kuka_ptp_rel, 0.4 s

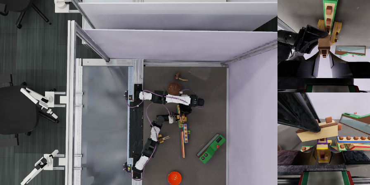R joints 67 138 77 64 62 -3, 349 134 76, 100 8 0, 8 -100 0, 31. L joints -6 118 106 -86 29 -100, 364 156 142, -19 -47 -86, 97 5 -24, 31. Camera 56 289 2009, -3 2 -100, 100 1 -3

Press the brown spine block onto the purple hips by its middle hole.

R: GRIP(0.0)
L: PTP_REL {A1 -0.10, A2 0.02, A3 0.02, A4 0.11, A5 0.01, A6 -0.11}
L: GRIP(0.0)
